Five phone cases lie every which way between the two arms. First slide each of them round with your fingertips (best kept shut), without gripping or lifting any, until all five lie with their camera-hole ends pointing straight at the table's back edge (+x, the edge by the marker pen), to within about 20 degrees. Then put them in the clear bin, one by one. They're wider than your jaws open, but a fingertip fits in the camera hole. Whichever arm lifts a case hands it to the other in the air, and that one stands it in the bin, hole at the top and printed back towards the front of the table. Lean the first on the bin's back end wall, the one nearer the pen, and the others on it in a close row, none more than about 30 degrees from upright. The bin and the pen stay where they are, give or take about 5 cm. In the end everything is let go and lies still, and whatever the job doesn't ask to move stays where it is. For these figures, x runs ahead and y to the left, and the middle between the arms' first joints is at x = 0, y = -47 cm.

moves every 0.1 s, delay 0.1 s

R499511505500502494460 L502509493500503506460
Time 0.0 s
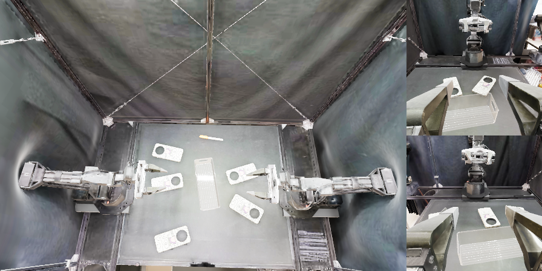C565 R545738309400499502502498600062 L463738312600500501501495400063

R498522510500504488460 L505518485501506511460
R498529514499505483460 L507524479501508515460
R497531516498506481470 L508523477501509517470
R496529516498506480483 L508521476501509517484
R496527516498506480500 L509520477502509518500
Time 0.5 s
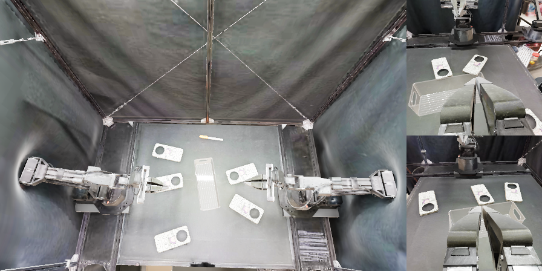C565 R546750314403522508508498600001 L465749305597521493493496400001

R496527515498505480500 L509520477503508518500
R496525515497506480500 L509520477503508518500
R496524514497505480500 L508520477504508518500
R496523514497505480500 L508520477504508518500
R496522514496505481500 L508519477505508518500
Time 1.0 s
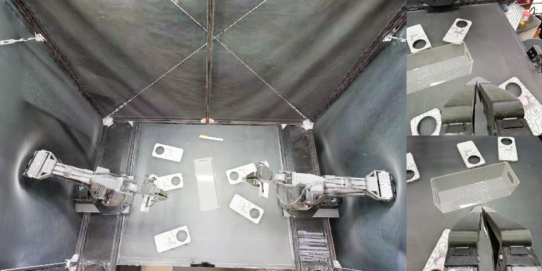C565 R545766321418556514516498599000 L468763294583553483481498402000

R496522514496505481500 L509518477505508518500
R496521514496505481500 L509518477505508518500
R495520513496505481500 L509518477505508518500
R495520513496505481500 L509518477506507517500
R496519513495505481500 L509517476506507517500
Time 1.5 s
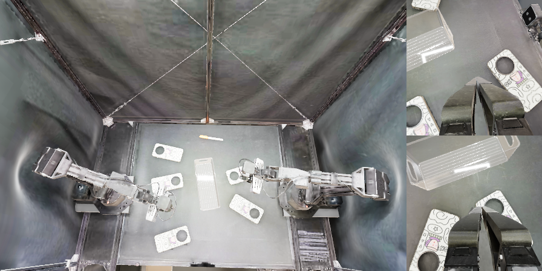C565 R545779326442580514523499597000 L470776285559578481471499404000

R496519514495505481500 L509517476506507517500
R495518514495505481500 L509517476506507517500
R495519513495505481500 L509518476507507517500
R495519513495505481500 L510517475507507516500
R495519514494505482500 L510518475507507516500
